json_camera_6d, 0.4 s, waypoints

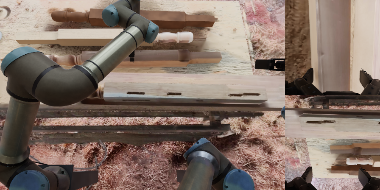R 410 -100 659, -1 -17 99, -100 -1 -2, 87. L -53 -202 1064, -1 69 72, 0 72 -69, 88. Camera 1008, 1 -33 -94
{"right": {"position": [0.410, -0.100, 0.659], "rotation": [-0.008, 0.986, 0.168, -1.000, -0.006, -0.015], "gripper": 0.087}, "left": {"position": [-0.053, -0.202, 1.064], "rotation": [1.000, 0.010, 0.008, -0.001, 0.724, -0.690], "gripper": 0.088}}

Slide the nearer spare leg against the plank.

{"right": {"position": [0.410, -0.100, 0.659], "rotation": [-0.008, 0.986, 0.168, -1.000, -0.006, -0.015], "gripper": 0.087}, "left": {"position": [-0.053, -0.188, 1.059], "rotation": [1.000, 0.006, 0.000, -0.004, 0.724, -0.690], "gripper": 0.088}}
